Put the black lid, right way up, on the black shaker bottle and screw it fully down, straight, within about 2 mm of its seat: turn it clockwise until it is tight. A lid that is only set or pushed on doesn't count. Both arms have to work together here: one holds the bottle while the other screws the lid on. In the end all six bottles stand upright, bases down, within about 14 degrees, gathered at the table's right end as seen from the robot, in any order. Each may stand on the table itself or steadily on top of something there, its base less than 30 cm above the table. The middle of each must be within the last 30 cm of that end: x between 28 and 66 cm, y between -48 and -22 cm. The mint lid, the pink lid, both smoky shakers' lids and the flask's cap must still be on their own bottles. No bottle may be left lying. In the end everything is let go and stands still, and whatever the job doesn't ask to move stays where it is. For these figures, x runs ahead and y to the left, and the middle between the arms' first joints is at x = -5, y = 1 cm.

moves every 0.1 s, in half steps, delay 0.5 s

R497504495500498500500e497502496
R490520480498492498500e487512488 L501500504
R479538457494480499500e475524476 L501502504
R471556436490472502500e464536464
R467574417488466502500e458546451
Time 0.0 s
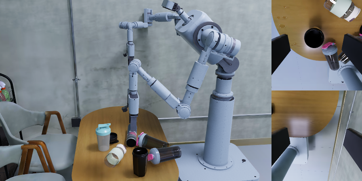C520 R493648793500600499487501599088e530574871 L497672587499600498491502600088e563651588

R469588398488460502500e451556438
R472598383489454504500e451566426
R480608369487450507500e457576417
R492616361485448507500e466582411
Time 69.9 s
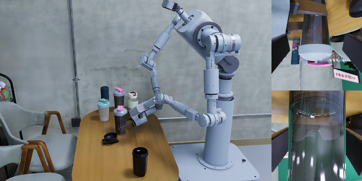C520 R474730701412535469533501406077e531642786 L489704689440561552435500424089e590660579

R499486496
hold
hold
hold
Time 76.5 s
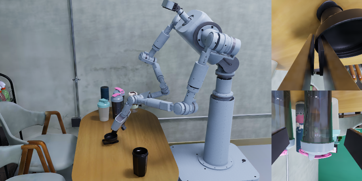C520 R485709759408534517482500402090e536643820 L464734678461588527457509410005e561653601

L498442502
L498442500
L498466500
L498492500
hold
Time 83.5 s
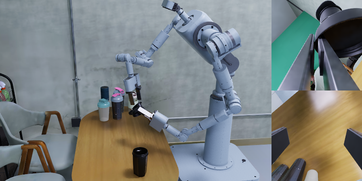C520 R503684708523596487454499411090e527639789 L506678655416455532485575564005e640658620

hold
hold
hold
R500498490496498499500e498498498
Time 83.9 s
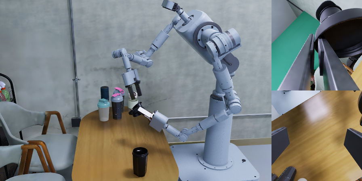C520 R504676703529593477456492411090e526638787 L506678655416455532485575564005e640658620

R504500469486496493500e493494504
R505500446475494487500e487490509
R500496431466494484500e486488511
R491488422462500481500e482484514
R479480425460508482500e483484516
R467478439464512485500e487486515
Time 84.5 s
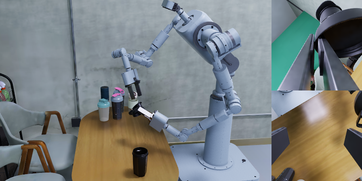C520 R504676701531592474456489411090e525638787 L506678655416455532485575564005e640658620

R465484456473512489500e488488511
R477490476484508493500e493492505
R491496494495502497500e496496501
hold
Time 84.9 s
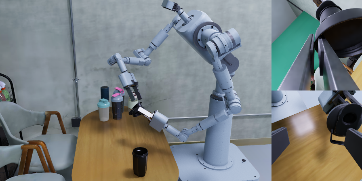C520 R503673682542574448454468417090e522635790 L506678655416455532485575564005e640658620

hold
hold
hold
R514520477499502496500e509508482
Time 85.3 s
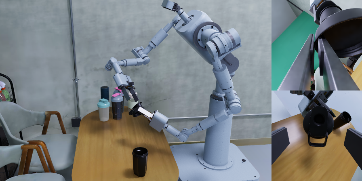C520 R497671676543564436447460425090e521633792 L506678655416455532485575564005e640658620

R540556437500504490500e525520452
R549560431502502487500e528520445
R530530467501500494500e514510471
R509506492
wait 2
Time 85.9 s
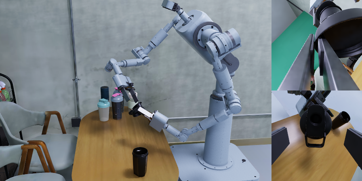C520 R499674672543563435445461426090e521634790 L506678655416455532485575564005e640658620

hold
R500498500500500500460
R500500500500500500460
R500500500500500500460
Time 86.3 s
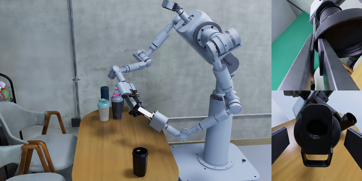C520 R504680666546561436444464426090e525636783 L506678655416455532485575564005e640658620

R500500500500500500460
R500500500500500500460
R500500500500500500460
R500500500500500500460
hold
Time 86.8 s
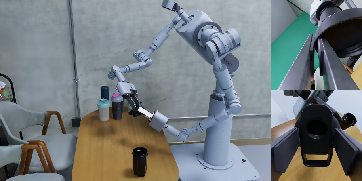C520 R504680666546561436444464426048e525636783 L506678655416455532485575564005e640658620

hold
hold
hold
L500498500500500500518
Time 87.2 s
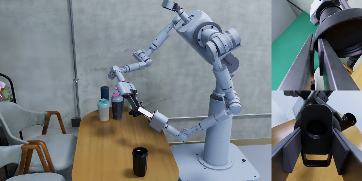C520 R504680666546561436444464426042e525636783 L506678655416455532485575565005e640658620

L500500500500500500518
L500500500500500500508
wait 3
L505504497500500500540
L511506496500500500540
L511506496500500500540
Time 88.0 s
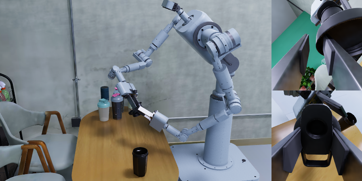C520 R504680666546561436444464426042e525636783 L506678655417455532484575565022e640658620

L511506496500500500528e503502473
L511506496500500500512e504504469
L510506498
L507506496
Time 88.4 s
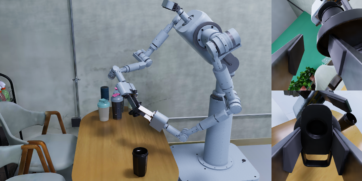C520 R504680666546561436444464426042e525636783 L507678655417455532484575565050e640658620

L507504496
L506504499
L513492495e514498477
L521478492e527492470
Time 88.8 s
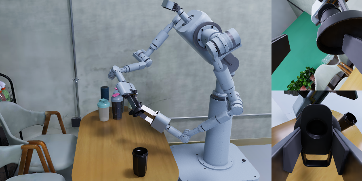C520 R504680666546561436444464426041e525636783 L509679654417455532484575565088e641658616

L514486497
L504498499
hold
hold
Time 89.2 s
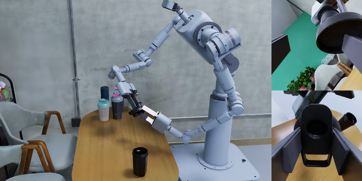C520 R504680666546561436444464426041e525636783 L511679654417455532484575565088e642658615

L504510497492500500500e504498491
L514536487469504496500e519494462
L528570468437508492500e535484422
L543598442411512491500e547470389
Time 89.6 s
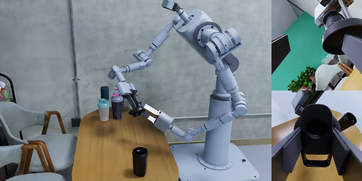C520 R504680666546561436444464426041e525636783 L513677653417455532484574565088e646657611

L552618406389516494500e548456362
L555622369374520501500e543440349
L548606333367526506500e532424343
L531576308364528513500e520414345
L511536302370530522500e506406356
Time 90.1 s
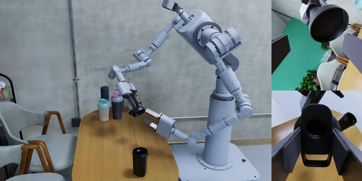C520 R504680666546561436444464426041e525636783 L517689648417472548490593536088e650654599

L488492321385532525500e491410373
L471466357405528525500e482420400
L468456400431524522500e482440428
L479470447462514512500e485464458
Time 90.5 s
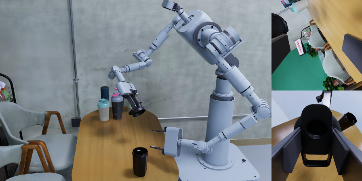C520 R504680666546561436444464426041e525636783 L526713617426529560486582444088e658641569

L493488483487506505500e495486485
hold
hold
hold
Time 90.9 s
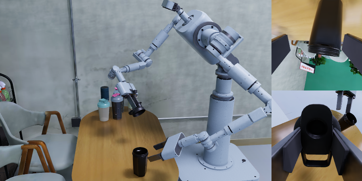C520 R504680666546561436444464426041e525636783 L522710582427557539461512409088e657624545

hold
L497508495e502510512
L495528485496498503500e509542547
L494554483e513576587
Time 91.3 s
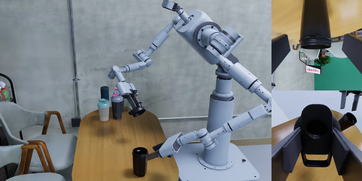C520 R504680666546561436444464426041e525636783 L521707577427558536456499410088e655621541

L497574495e504592611
L498574509504498499500e493584607
L499550516e489556576
L497518507e494522532
hold
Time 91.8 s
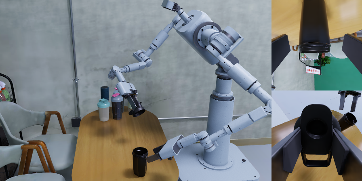C520 R504680666546561436444464426041e525636783 L521712576427559535456499410088e657626547

hold
hold
hold
L489502504
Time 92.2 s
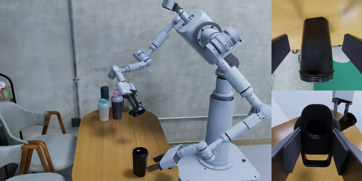C520 R504680666546561436444464426041e525636783 L521725578427558535457500410088e656641565

L478504511500500498500
L474502513
L480500510
L480502510
L476506511
L476506511
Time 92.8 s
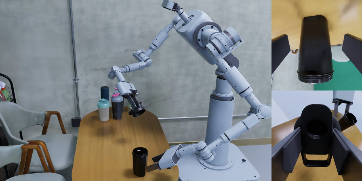C520 R504680666546561436444464426041e525636783 L519725578427558535457500410088e655641565

L476504511
L482504510
L482504510
L476504511
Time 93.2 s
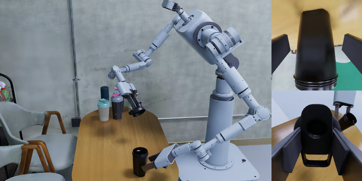C520 R504680666546561436444464426041e525636783 L515726580427559535457500410088e651642563

L474504513
L476506513
L482504510
L491500504502502500460
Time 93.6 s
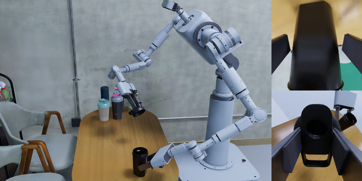C520 R504680666546561436444464426041e525636783 L510727583427559535457500410088e647644562

L498500500500502500460
L500500498500500500460
L500500500500500500460
L500500500500500500460
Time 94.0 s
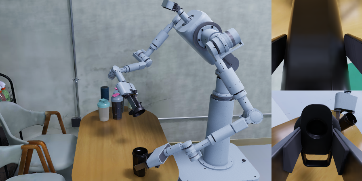C520 R504680666546561436444464426041e525636783 L505728585427559535457500410088e643646561

L500470500
L500440500
L501434535
L500434569
